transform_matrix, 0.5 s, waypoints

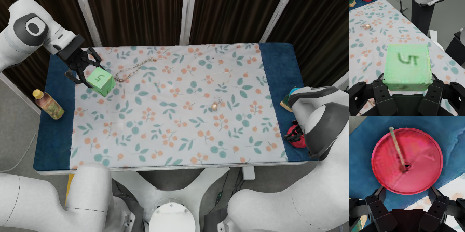R 410 -454 17, 12 20 -97, -87 50 -1, 72. L 459 339 233, -33 -62 -71, -88 47 0, 59. Camera -30 22 1121, 38 2 -92, 9 -100 2
right matrix: -0.480 -0.869 0.122 0.410 -0.845 0.495 0.201 -0.454 -0.235 -0.007 -0.972 0.017; gripper: 0.072
left matrix: -0.337 -0.882 -0.329 0.459 -0.627 0.471 -0.621 0.339 0.703 -0.003 -0.712 0.233; gripper: 0.059

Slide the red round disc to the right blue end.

right matrix: -0.469 -0.875 0.118 0.395 -0.849 0.484 0.212 -0.449 -0.243 -0.001 -0.970 0.023
left matrix: -0.335 -0.883 -0.329 0.459 -0.628 0.470 -0.621 0.338 0.703 -0.002 -0.712 0.233; gripper: 0.019
